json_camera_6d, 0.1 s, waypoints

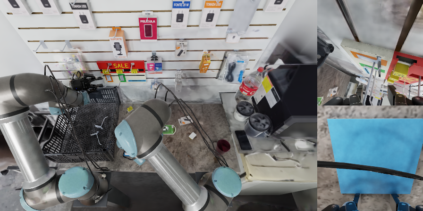R -177 242 1221, 4 15 99, -100 -7 5, 52. L -370 -151 1091, 91 -19 36, 9 -77 -63, 45. Camera 1162, 0 -55 -83
{"right": {"position": [-0.177, 0.242, 1.221], "rotation": [-0.073, 0.987, -0.146, -0.997, -0.067, 0.049], "gripper": 0.052}, "left": {"position": [-0.370, -0.151, 1.091], "rotation": [-0.398, -0.605, 0.690, 0.086, -0.773, -0.628], "gripper": 0.045}}

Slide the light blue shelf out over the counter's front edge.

{"right": {"position": [-0.182, 0.263, 1.208], "rotation": [-0.079, 0.985, -0.150, -0.996, -0.071, 0.054], "gripper": 0.052}, "left": {"position": [-0.369, -0.151, 1.091], "rotation": [-0.396, -0.604, 0.691, 0.082, -0.773, -0.629], "gripper": 0.044}}
